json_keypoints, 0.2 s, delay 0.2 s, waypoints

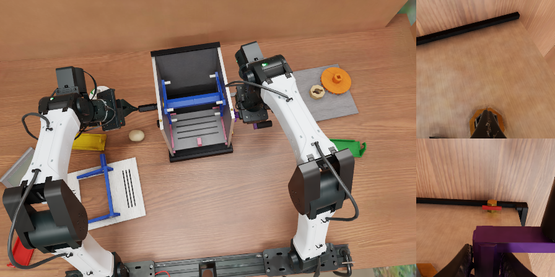R 398 -137 162, 7 12 -99, -99 -7 -8, 17. L 439 175 164, 31 -62 -72, 94 8 33, 0. Camera 54 -9 947, 34 -2 -94, -9 -100 -1
{"right": {"points": [390.0, -150.7, 280.8, 416.7, -135.2, 163.4, 379.8, -137.8, 160.5]}, "left": {"points": [401.6, 249.3, 251.2, 448.1, 175.9, 167.8, 429.3, 174.4, 161.1]}}

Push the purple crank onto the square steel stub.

{"right": {"points": [391.5, -148.5, 280.4, 414.9, -129.3, 163.1, 382.7, -132.1, 160.8]}, "left": {"points": [401.4, 249.8, 251.0, 447.7, 176.0, 168.0, 428.9, 174.4, 161.3]}}
